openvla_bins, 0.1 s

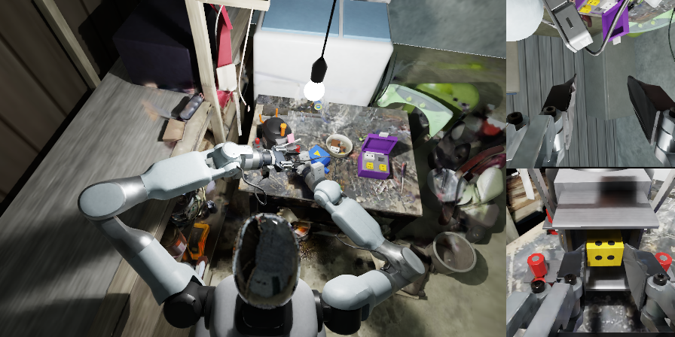R 164 -71 1298, -39 -56 73, 91 -35 22, 27. L 169 -35 1035, 87 -3 49, -29 -85 45, 40. Camera 1188, -1 -52 -85

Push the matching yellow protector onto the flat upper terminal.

128 128 128 128 128 128 107 128 128 128 128 128 128 109
